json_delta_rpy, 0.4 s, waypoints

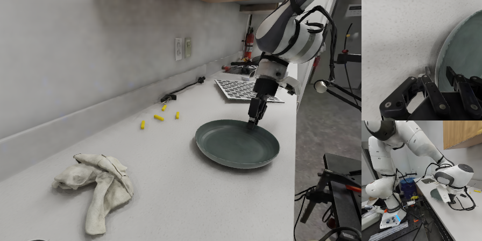R 459 -121 31, 7 44 -89, 16 88 45, 38. Camera 399 485 335, 45 -77 -45, -86 -51 0

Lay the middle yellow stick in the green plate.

{"arm": {"position": {"x": 47.7, "y": -13.8, "z": 56.4}, "rotation": {"roll": -4.3, "pitch": -1.8, "yaw": -0.6}}}
